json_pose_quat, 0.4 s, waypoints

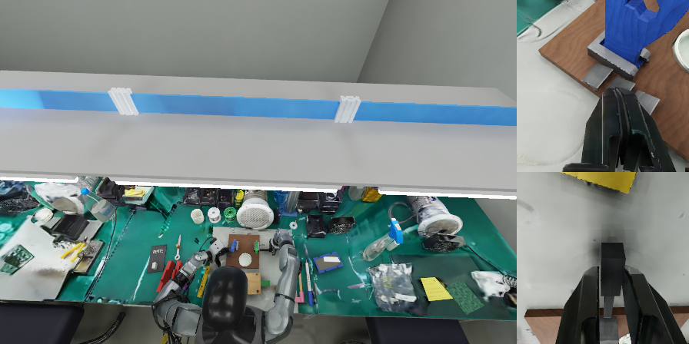R 340 -132 19, -4 18 -98, -100 -5 3, 14. L 319 97 25, 52 -64 -56, -78 -62 0, 0. Camera -48 -66 1090, 64 3 -76, 7 -100 2
{"right": {"position": [0.340, -0.132, 0.019], "rotation": [0.052, -0.722, 0.686, 0.076], "gripper": 0.014}, "left": {"position": [0.319, 0.097, 0.025], "rotation": [0.201, 0.796, -0.384, 0.422], "gripper": 0.000}}

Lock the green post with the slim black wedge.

{"right": {"position": [0.351, -0.131, 0.029], "rotation": [0.063, -0.722, 0.686, 0.062], "gripper": 0.000}, "left": {"position": [0.317, 0.097, 0.022], "rotation": [0.203, 0.802, -0.383, 0.411]}}
